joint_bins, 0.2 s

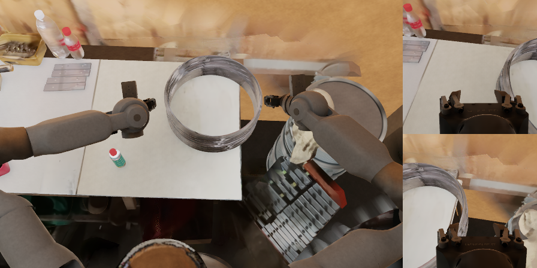R joints 38 34 -89 93 119 -33 27, 641 -305 214, 59 8 -81, 15 -99 1, 69. L joints 144 48 -93 -103 -145 4 -61, 605 169 211, 59 9 -80, 15 -99 1, 69. Camera 28 -41 1259, 40 -1 -91, 3 -100 2

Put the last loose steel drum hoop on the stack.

done
